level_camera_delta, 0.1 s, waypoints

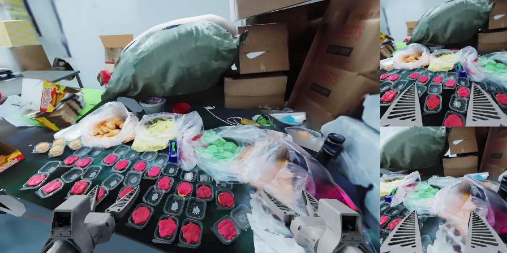R 299 445 296, 3 36 93, 100 -1 -3, 119. L -233 436 303, 1 34 94, 100 0 -1, 119. Base. Camera 659, 0 54 84, 100 0 0

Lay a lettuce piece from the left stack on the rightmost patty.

R500500500 L500500500500500500499 B519504500
